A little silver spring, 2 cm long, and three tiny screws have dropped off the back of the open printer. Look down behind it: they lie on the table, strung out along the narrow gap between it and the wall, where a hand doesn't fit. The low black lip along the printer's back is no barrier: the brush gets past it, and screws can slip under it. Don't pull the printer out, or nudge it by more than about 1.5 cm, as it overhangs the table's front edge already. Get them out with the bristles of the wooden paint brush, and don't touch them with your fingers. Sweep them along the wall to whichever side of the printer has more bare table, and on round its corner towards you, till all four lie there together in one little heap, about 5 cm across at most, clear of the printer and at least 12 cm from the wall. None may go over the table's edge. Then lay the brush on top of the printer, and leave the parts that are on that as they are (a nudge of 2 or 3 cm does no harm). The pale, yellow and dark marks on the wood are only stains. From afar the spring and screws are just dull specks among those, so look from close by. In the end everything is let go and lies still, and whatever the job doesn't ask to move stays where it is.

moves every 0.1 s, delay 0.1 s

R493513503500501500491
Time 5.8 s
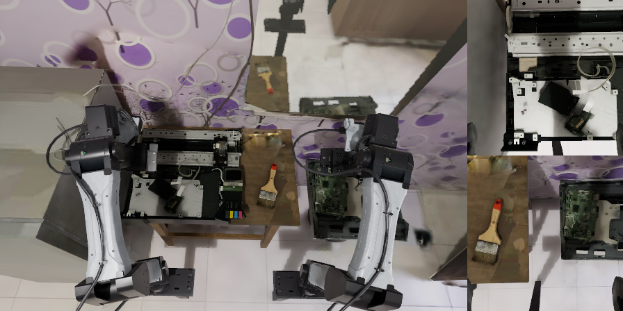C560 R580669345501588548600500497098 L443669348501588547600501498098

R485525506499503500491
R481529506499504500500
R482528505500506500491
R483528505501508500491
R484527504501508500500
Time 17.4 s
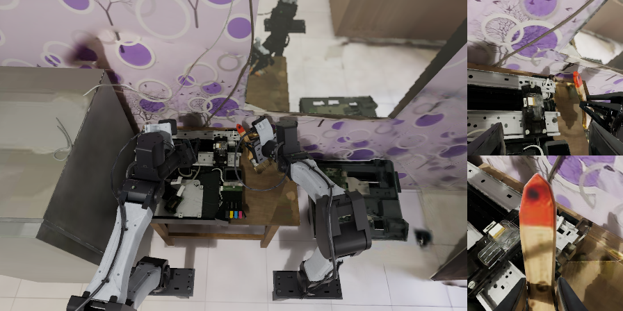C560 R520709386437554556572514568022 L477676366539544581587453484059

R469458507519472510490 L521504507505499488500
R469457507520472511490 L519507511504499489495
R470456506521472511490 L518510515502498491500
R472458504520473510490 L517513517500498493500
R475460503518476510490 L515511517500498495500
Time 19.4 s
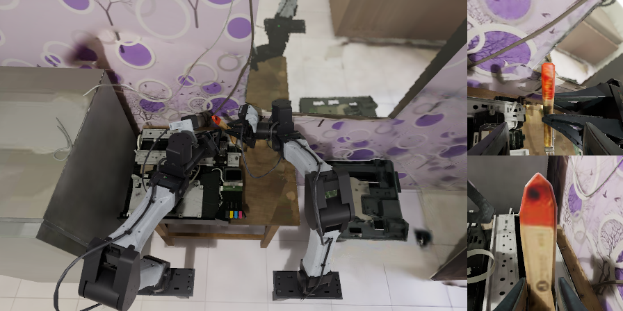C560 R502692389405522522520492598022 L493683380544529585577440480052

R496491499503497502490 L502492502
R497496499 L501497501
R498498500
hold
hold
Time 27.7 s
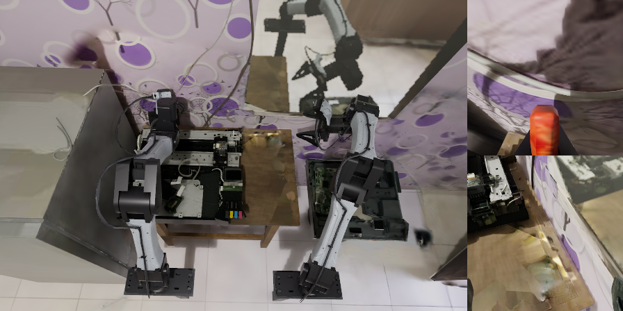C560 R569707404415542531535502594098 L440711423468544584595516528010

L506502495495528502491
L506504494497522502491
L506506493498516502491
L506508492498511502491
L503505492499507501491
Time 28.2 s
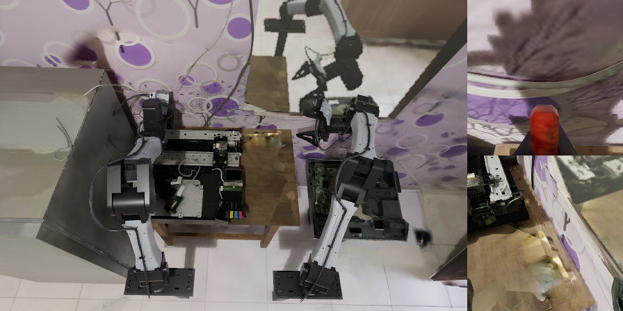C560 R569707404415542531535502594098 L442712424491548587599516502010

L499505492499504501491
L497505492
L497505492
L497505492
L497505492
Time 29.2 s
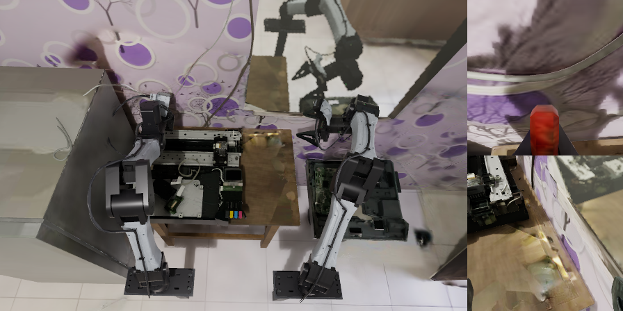C560 R569707404415542531535502594098 L443712422495547588599517496010

L498504498
L498504498
L498504498
L498504498
L499504499
L499504499
L499503499
L498503499
L499503499
L499503499
L499503499
L499502499
L499502499
L499502500
L502502500
L504502500501500500491
L507503500502500500491
L509504500502500500491
L509504501
L509504502
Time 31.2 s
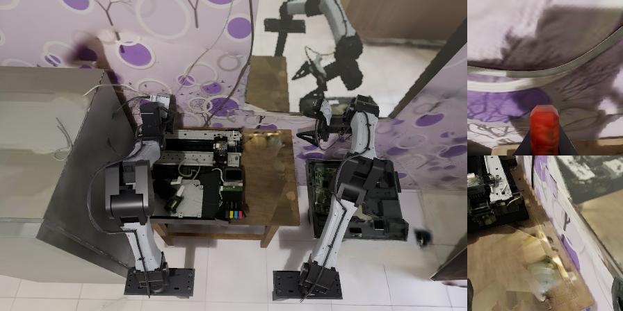C560 R569707404415542531535502594098 L443713422495545589599517497010

L508504502
L508504502
L508504502
L506503502
L505503502
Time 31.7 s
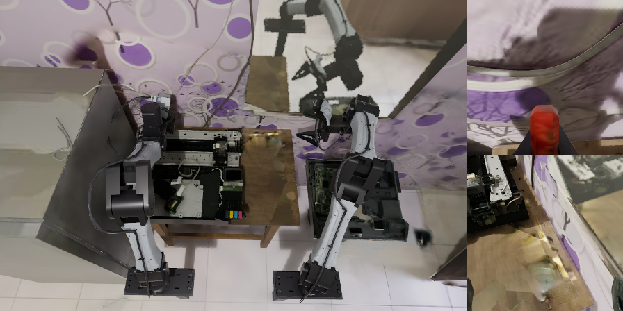C560 R569707404415542531535502594098 L443713422494545589598518498010

L504503502
L504503502
L504503502
L504503502
L504503502
L503503502
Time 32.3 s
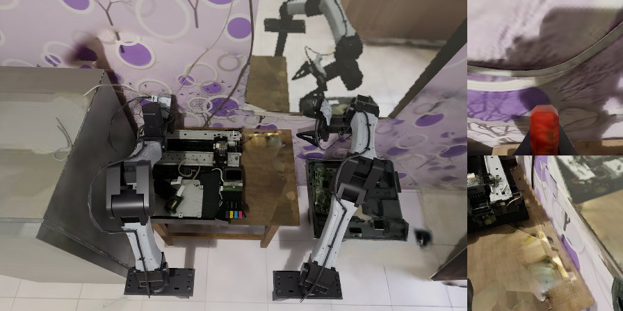C560 R569707404415542531535502594098 L443713422493545589598518498010

L503503502
L503503501
L503502501
L502502501
L511502501
L519502500
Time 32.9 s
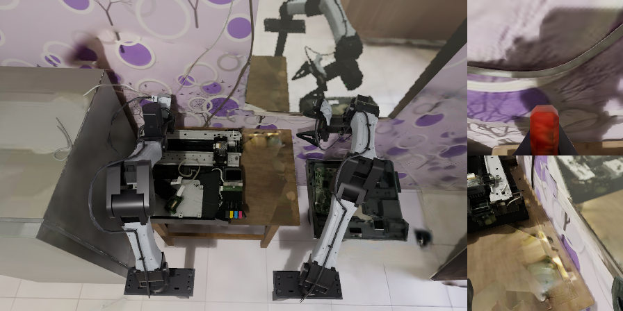C560 R569707404415542531535502594098 L443713422493545589598518499010

L526501500500502499491
L531501499500504498491
L531501499499503498491
L530501498499503499491
L533500497499502498491
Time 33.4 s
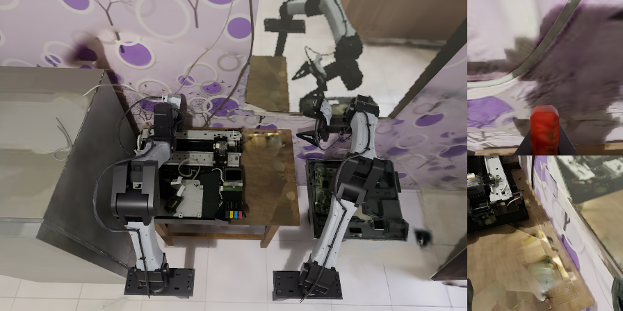C560 R569707404415542531535502594098 L452713422493544590598519498010

L536500497499503498491
L538500498499503498491
L538500498499503498491
L539500499499503497491
L539500499499502497491
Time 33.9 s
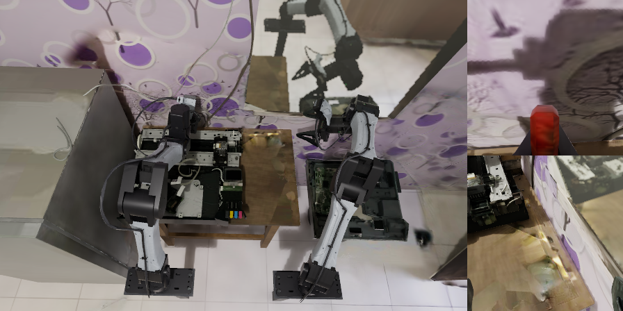C560 R569707404415542531535502594098 L465713421494544590598521496010

L539500500499502497491
L539500500499502497491
L539500500500502496491
L539500499500502496491
L539500499499502496491
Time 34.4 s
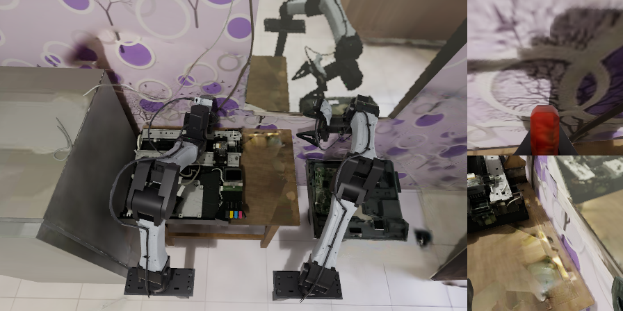C560 R569707403415542531535502594098 L478713421494544590598521496010

L540500499499502496491
L529500500499502496491
L527500500499502497491
L525500500499501497491
L527500500499502496491
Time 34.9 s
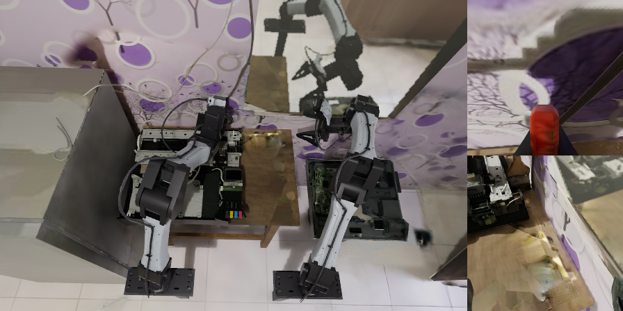C560 R569707403415542531535502594098 L488713421493544590598522497010

L523500500499503496491
L521500500499503496491
L520500500499503496491
L521500500499504496491
L521500499499504496491
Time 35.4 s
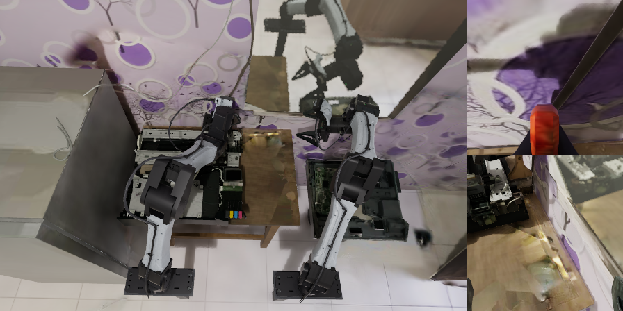C560 R569707403415542531535502594098 L493713421492544590598522498010

L521500499499504496491
L522500500499504496491
L521500500499504496491
L517500500499504496491
L514500500499504496491
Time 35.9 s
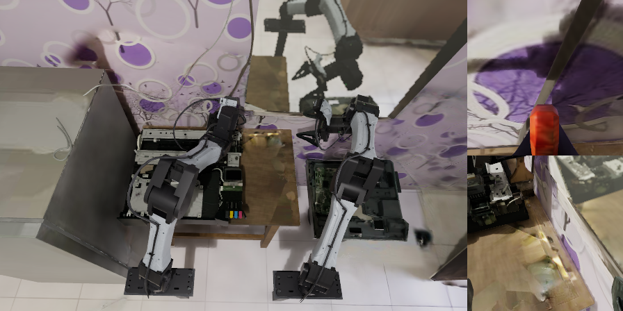C560 R569707403415542531535502594098 L497713421492544590598522498010

L513500500499504496491
L513500500499504496491
L513500500499504496491
L513500500499504496491
L513500500499504496491
L513500500499504496491
L516500500499504496491
L519500500499503496491
L520500500499503496491
L520500500499504496491
L520500500499504496491
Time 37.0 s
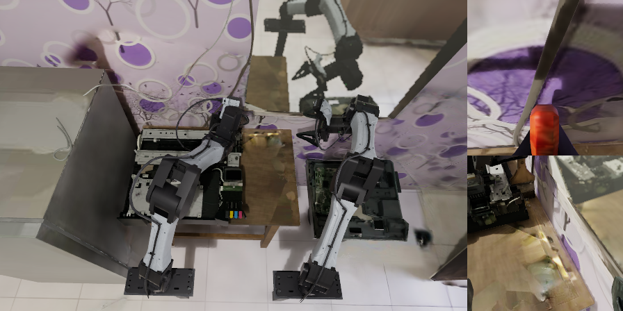C560 R569707403415542531535502594098 L499713421492544590597522498010

L519500501499504496491
L520500500499504496491
L521500500499504496491
L520500500499504496491
L520500500499504495491
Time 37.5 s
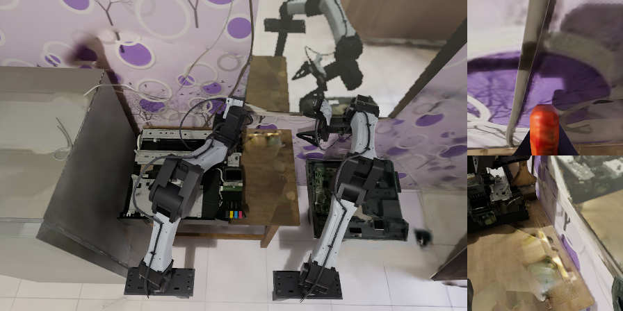C560 R569707403415542531535502594098 L502713421491544590597523498010

L520500500499503495491
L520500500499504495491
L521500500499504496491
L521500500499504496491
L520500500499504496491
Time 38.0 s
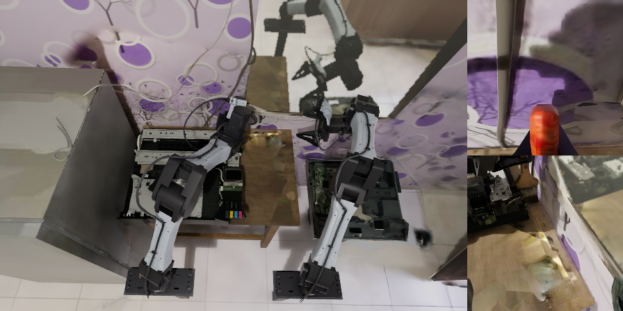C560 R569707403415542531535502594098 L505713421491544590597522499010

L520500499499504496491
L520500499499504496491
L520500499499504495491
L521500499499504495491
L522500500499504495491
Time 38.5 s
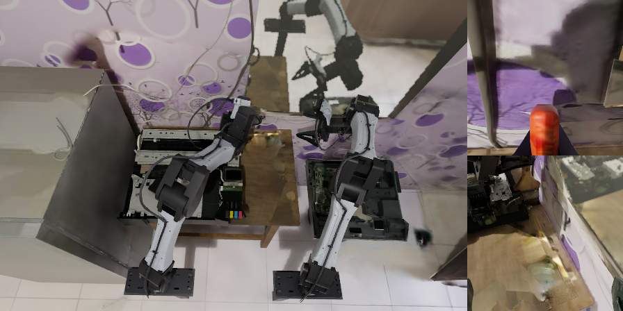C560 R569707403415542531535502594098 L508713421491544590597523499010

L521500500499504495491
L500500500500500500491
L500500500
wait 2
L504501500
L507501499499502498491
L509500499
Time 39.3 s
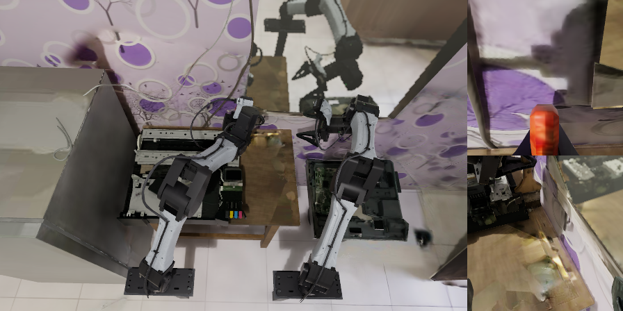C560 R569707403415542531535502594098 L510713421491543590597523499010

L511500499499502497491
L514500499499503497491
L515500499499503496491
L518500499499504496491
L520500499499504495491
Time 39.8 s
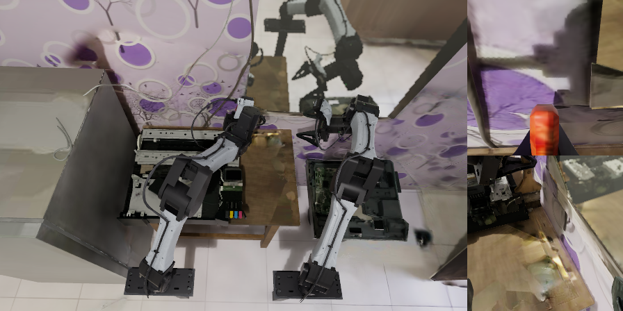C560 R569707403415542531535502594098 L510713421490543589597523500010

L521500499499504495491
L522500499499504495491
L522500499499505495491
L522500499499505495491
L522500499499505495491
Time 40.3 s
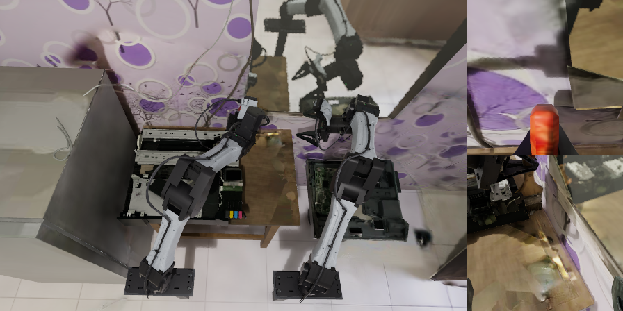C560 R569707403415542531535502594098 L514713421490543589597523500010

L522500499499504495491
L522500499499504495491
L522500499499504495491
L521500499499504495491
L521500499499504496491
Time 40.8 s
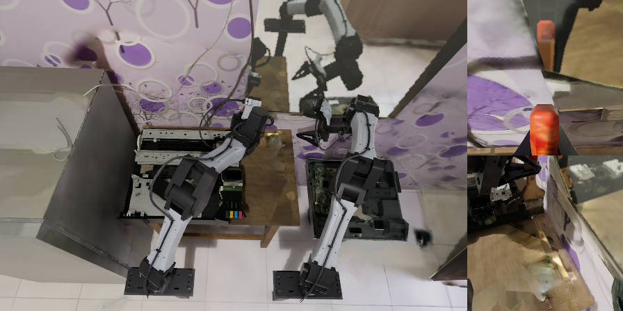C560 R569707403415542531535502594098 L517713421490543589597523500010

L521500499499505496491
L522500499499505496491
L521500499499504495491
L521500499499504495491
L522500499499504495491
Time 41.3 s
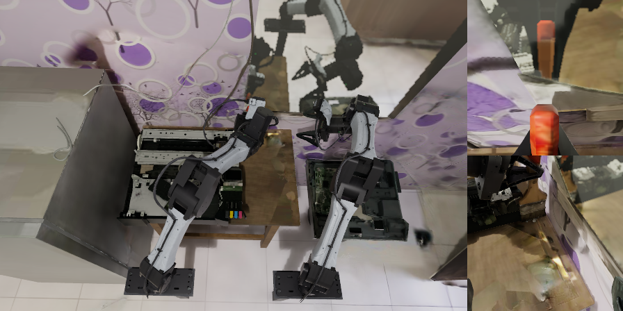C560 R569707403415542531535502594098 L520713421490543589597523500010

L521500499499504495491
L522500499499505495491
L522500499499505495491
L521501499499504496491
L519501499499504496491
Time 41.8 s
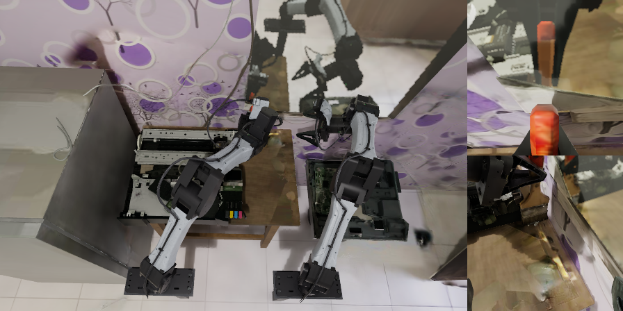C560 R569707403415542531535502594098 L524713421490543590597523500010

L516500499499504496491
L513501499499504496491
L512501499499504496491
L513501499499504496491
L513501499499504496491
L512501499499504496491
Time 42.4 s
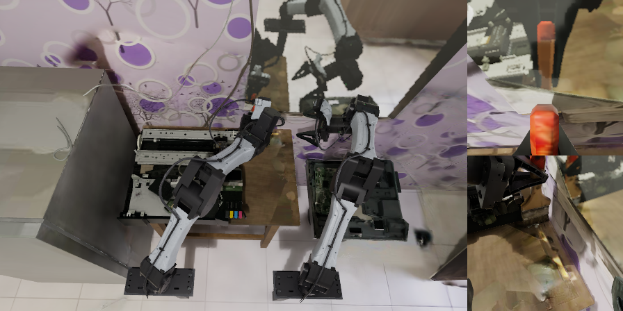C560 R569707403415542531535502594098 L525713421491543590598522499010

L508501499499503497491
L505501500499502498491
L503501500
L502501500
hold
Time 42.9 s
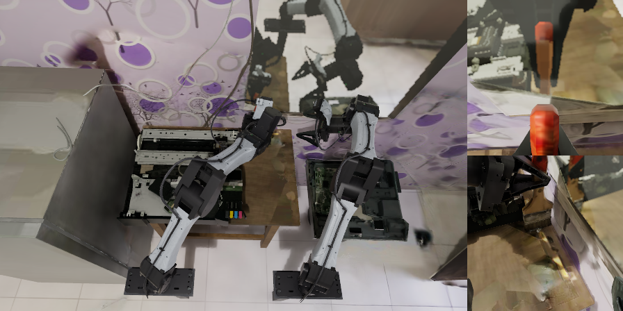C560 R569707403415542531535502594098 L528713421494544590598519498010

hold
hold
hold
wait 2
L507501499
L514501499
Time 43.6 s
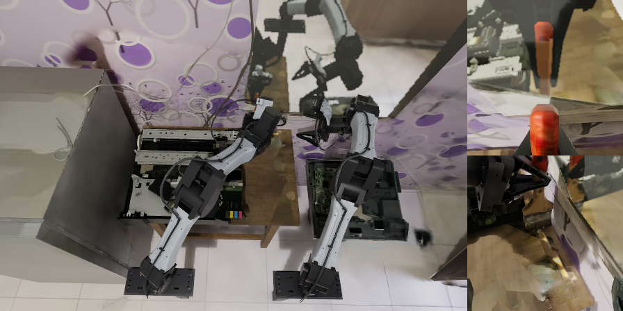C560 R569707403415542531535502594098 L528713421494544590598519497010

L518501497500504500491
L519502496501506500491
L514502495500512500491
L511502495500517501491
L507503492500522502491
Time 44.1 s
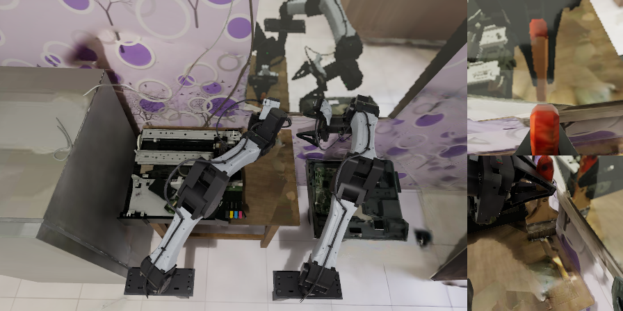C560 R569707403415542531535502594098 L536713420504543590598518487010

L504503491499524502491
L503504490498525502491
L501504490498525502491
L500504489499525502491
L499504488499525503491
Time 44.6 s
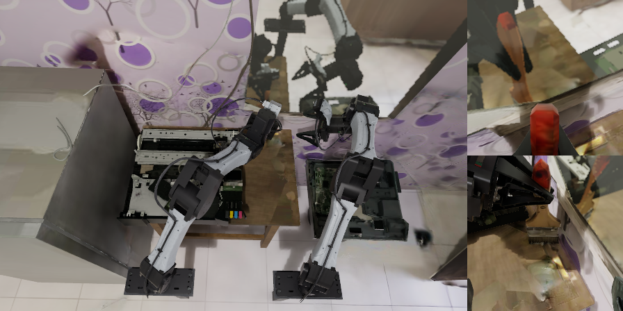C560 R569707403415542531535502594098 L540713418530543585590517460010

L498504488499525503491
L497504487499525503491
L496504487500525503491
L495504486500525503491
L494504486501524503491
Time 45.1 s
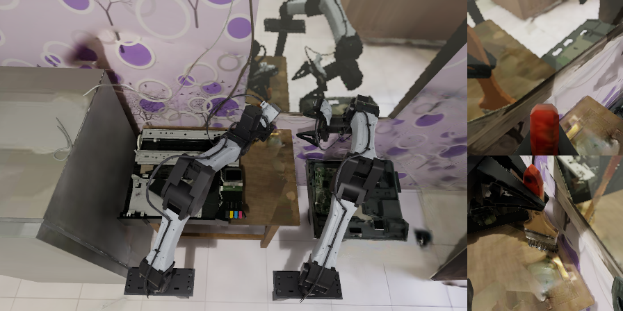C560 R569707403415542531535502594098 L543713414560543568569516429010

L493503486501524503491
L492503487501524503491
L491503489501523503491
L491502491502523502491
L490502495503522502491
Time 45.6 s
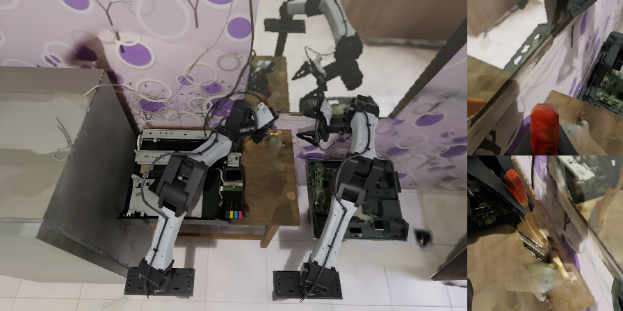C560 R569707403415542531535502594098 L544713408578544546544515411010

L490502494504522502491
L490502494505523501491
L490502493505521501491
L490502493506520501491
L491503489506514501491
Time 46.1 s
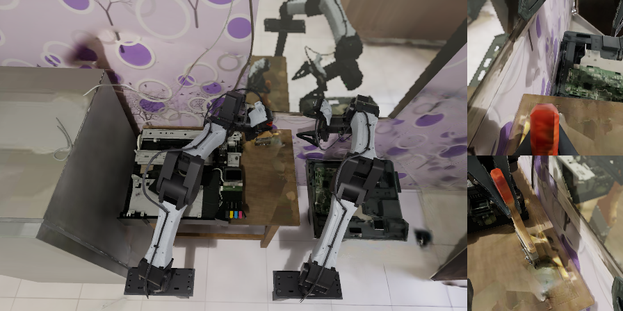C560 R569707403415542531535502594098 L543713403589543515511512401010

L491503486507508501491
L491504482506502502491
L491505476503499503491
L492505483501497504491
L494505483500496504491
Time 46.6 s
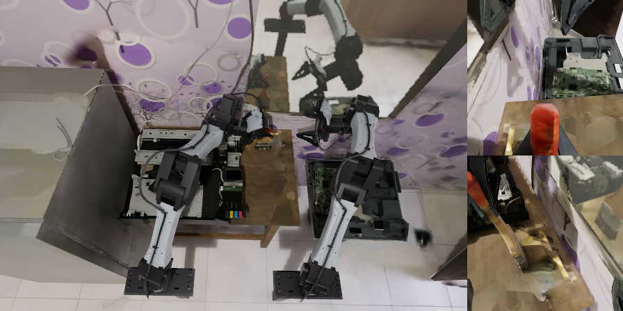C560 R569707403415542531535502594098 L542712396591540508501518402010

L494504484500495504491
L494504483499495505491
L495504489499494505491
L494504493499494505491
L493504494499493505491
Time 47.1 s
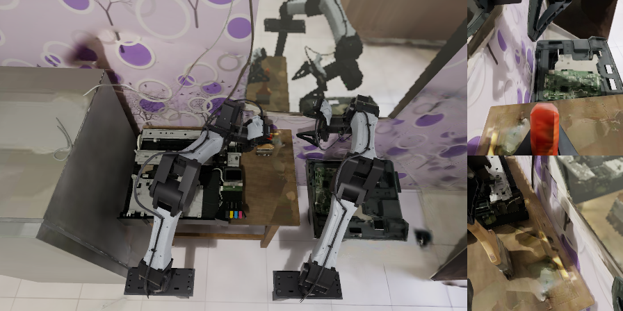C560 R569707403415542531535502594098 L543712389592539507499518402010

L493504493500493505491
L493504493500493505491
L493504493499493505491
L493504494499493505491
L493504496500493505491
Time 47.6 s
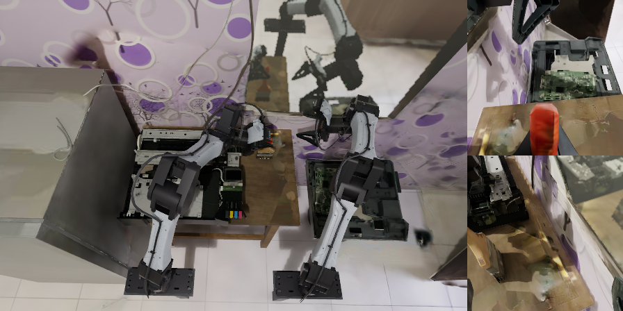C560 R569707403415542531535502594098 L543712385592539506499518402010

L493504499500493505491
L493504501500493505491
L493504502500493505491
L493504502500493505491
L492504502500493505491
L492504502500493505491
L493504502500493505491
L492504502500493505491
L497503504500493505491
L503502506500493505491
L502493510500493505491
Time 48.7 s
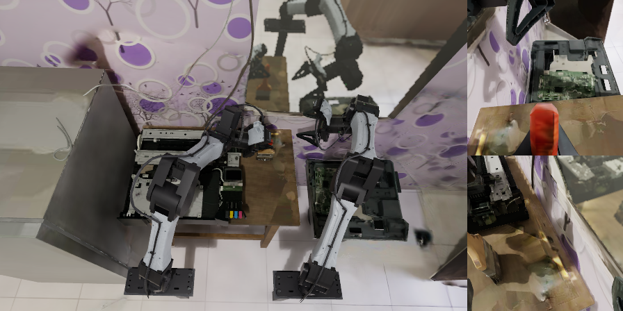C560 R569707403415542531535502594098 L543712384592540507499518402010

L501485513501493504491
L498469515505492503491
L495454516509490503491
L495441507518492503491
L495429498526494502491
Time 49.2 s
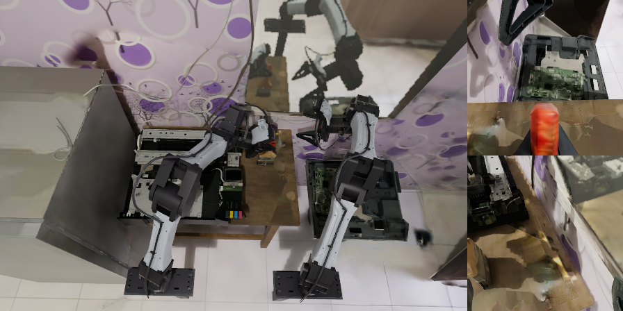C560 R569707403415542531535502594098 L545712382589545504500507400010

L491420487535496502491
L489431491531496501491
L485439489533496502491
L480450487534496503491
L476451481537496505491
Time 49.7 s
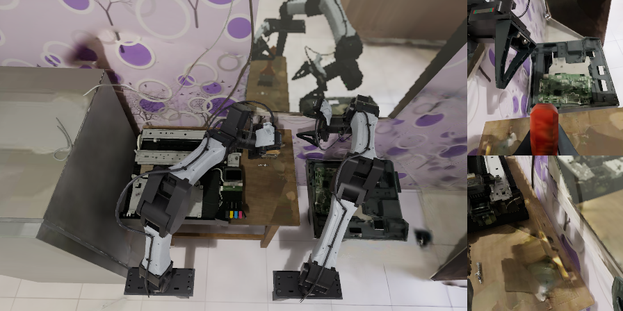C560 R569707403415542531535502594098 L546698374589545510498526403010

L480450491534496503491
L476450491536496502491
L470458488537495503491
L462466482537494506491
L460466482539494506491
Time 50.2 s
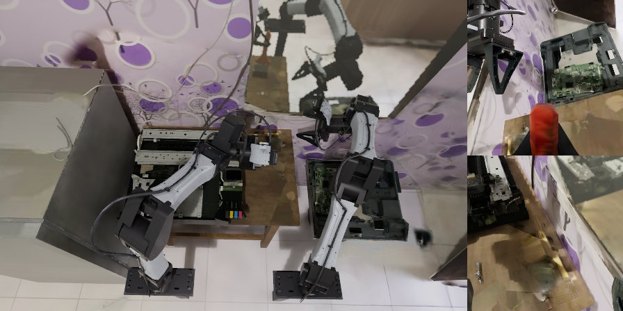C560 R569707403415542531535502594098 L540693362587546519492550413010

L467467493534494504491
L466476495532494505491
L462485493532493506491
L461487492530493507491
L461487493531492507491
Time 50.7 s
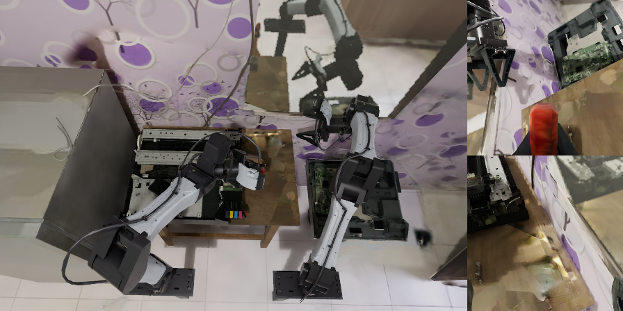C560 R569707403415542531535502594098 L530693351584546528486568428010

L461490493531492507491
L458497492530492508491
L467490500525492506491
L468492502525492505491
L465497500525491506491
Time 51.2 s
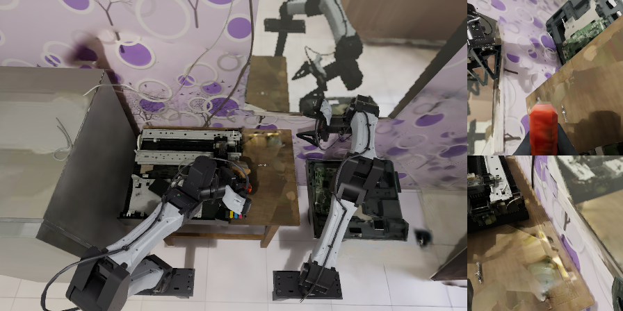C560 R569707403415542531535502594098 L520698342582545536480581444010

L460506495526491508491
L469496503523491506491
L470498504523492506491
L469503502524492506491
L467508498524492507491
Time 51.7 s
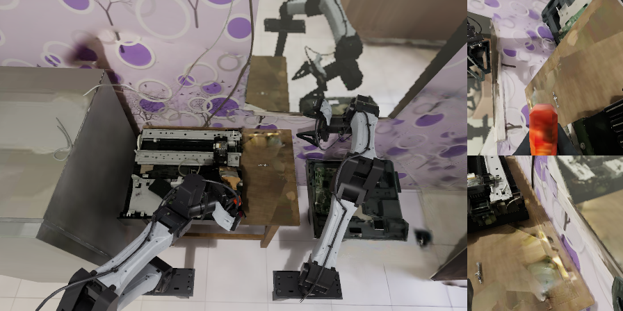C560 R569707403415542531535502594098 L512706335579546541474585454010

L472502503522492506491
L477501509519491505491
L479503511517491504491
L480505512515490504491
L480505512513490504491
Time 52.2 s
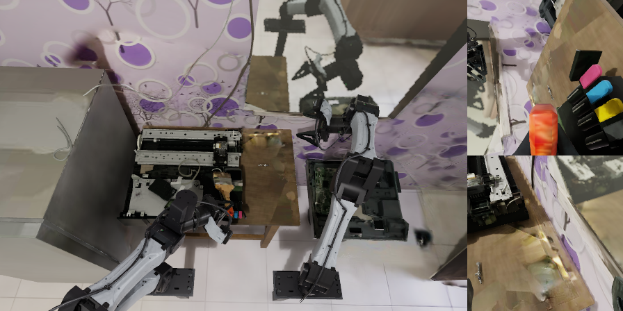C560 R569707403415542531535502594098 L508713330578543545469589467010

L482505514510489504491
L483505515509489503491
L484504515508489502491
L484506515507489503491
L484508514506489503491
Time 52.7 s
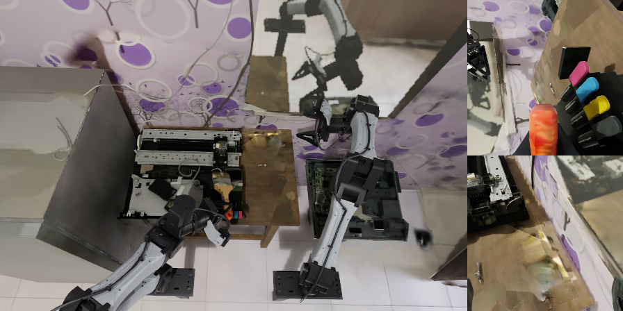C560 R569707403415542531535502594098 L507714329579540547469591473010

L484509514506489503491
L483508513505489503491
L483506513504489503491
L483506512503489503491
L483505512503489503491
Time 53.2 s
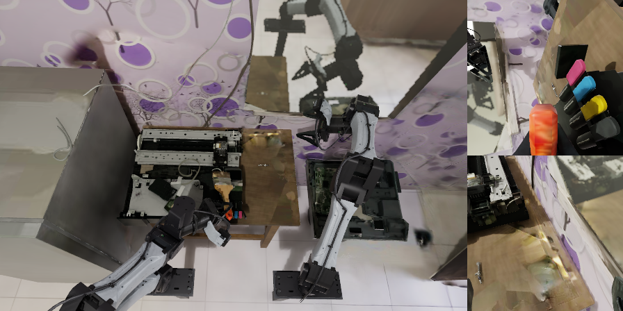C560 R569707403415542531535502594098 L507715330579539548469592475010

L483505512503489503491
L483505513503488503491
L485504512502489502491
L487503511502490502491
L490503509501492502491
L493502506500494501491
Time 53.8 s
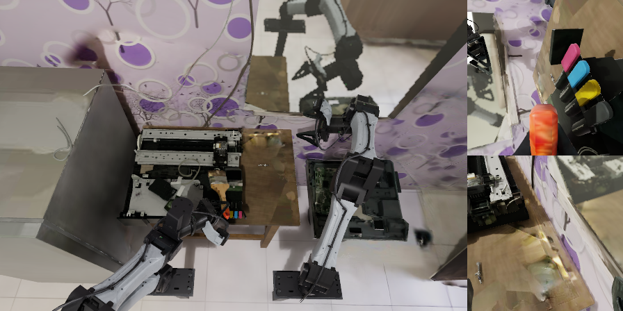C560 R569707403415542531535502594098 L504716332575539554470592476010

L496501504500496501491
L501497502
L505493499502503499491
L505493499502503499491
L505493499502503499491
L504494499502502499491
L504494500
L503494501
L503494500
L503494500
L503494501
L503494501
L503495500
L502495501
L502495501
L502495501
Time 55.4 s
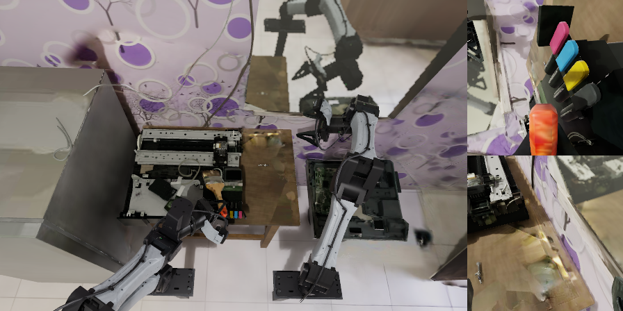C560 R569707403415542531535502594098 L502718333571541557469591473010

L501496501
L501497501
L500498500
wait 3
L499502500499500500491
L499503500498500500491
L499503500497500499491
